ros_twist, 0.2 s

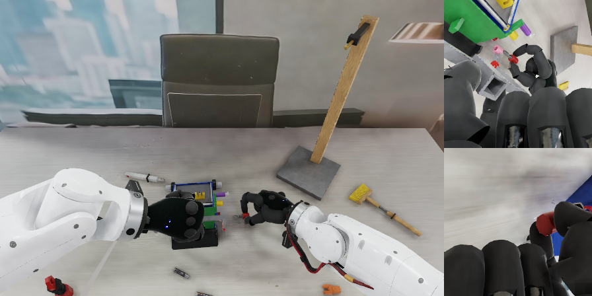R 464 -84 36, -15 85 -50, -98 -5 20, 13, tips -11 -137 188, -5 -154 187, -19 -117 104, -8 -115 99, 5 -116 88. L 380 54 162, 41 3 -91, 8 -100 1, 17, tips -14 143 197, -11 163 190, -13 122 113, 1 121 103, 13 122 90. Camera 90 -16 695, 69 -1 -73, -2 -100 0

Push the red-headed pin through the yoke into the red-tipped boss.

right_twist: {linear: {x: 0.028, y: 0.002, z: -0.005}, angular: {x: 0.02, y: 0.03, z: 0.04}}
right_gripper: {position: 0.000}
right_thumb: {thumb_x: 0.000, thumb_y: 0.000, thumb_z: 0.000}
right_index: {index_x: 0.000, index_y: 0.000, index_z: 0.000}
right_middle: {middle_x: 0.000, middle_y: 0.000, middle_z: 0.000}
right_ring: {ring_x: 0.000, ring_y: 0.000, ring_z: 0.000}
right_little: {little_x: 0.000, little_y: 0.000, little_z: 0.000}
left_twist: {linear: {x: 0.000, y: 0.000, z: 0.000}, angular: {x: 0.00, y: -0.01, z: 0.00}}
left_gripper: {position: 0.000}
left_thumb: {thumb_x: 0.000, thumb_y: 0.000, thumb_z: 0.000}
left_index: {index_x: 0.000, index_y: 0.000, index_z: 0.000}
left_middle: {middle_x: 0.000, middle_y: 0.000, middle_z: 0.000}
left_ring: {ring_x: 0.000, ring_y: 0.000, ring_z: 0.000}
left_little: {little_x: 0.000, little_y: 0.000, little_z: 0.000}
